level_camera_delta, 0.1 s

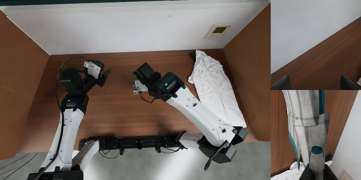R 98 517 252, 13 81 56, -18 -54 82, 11. L -163 485 314, 47 28 84, 83 18 -53, 50. Camera 804, 0 93 37, 100 1 0

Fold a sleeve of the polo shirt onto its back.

R501522477498503504489 L500500500500500500499
